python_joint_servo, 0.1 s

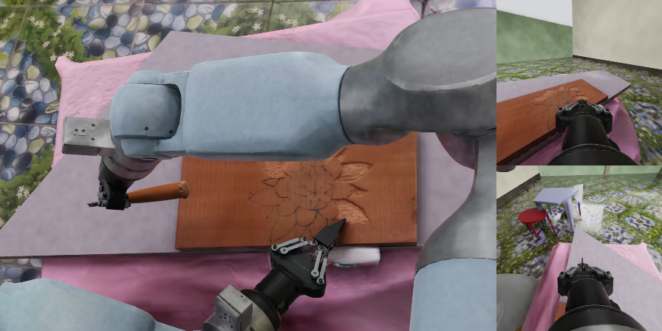R joints 19 77 -71 84 62 -33 -19, 423 235 89, -2 64 -77, 100 1 -2, 5. L joints -3 -66 98 -113 -63 -18 -61, 351 -123 45, 67 -62 -41, -68 -74 0, 0. Camera 115 -209 875, 38 24 -90, -6 -96 -28
right.servo_j([0.330, 1.350, -1.238, 1.465, 1.091, -0.573, -0.326])
right.gripper.move(0.005)
left.servo_j([-0.061, -1.143, 1.715, -1.979, -1.091, -0.312, -1.062])
left.gripper.move(0.000)

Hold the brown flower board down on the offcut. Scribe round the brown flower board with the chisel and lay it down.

right.servo_j([0.372, 1.338, -1.272, 1.492, 1.126, -0.550, -0.307])
right.gripper.move(0.000)
left.servo_j([-0.061, -1.142, 1.717, -1.978, -1.100, -0.306, -1.059])
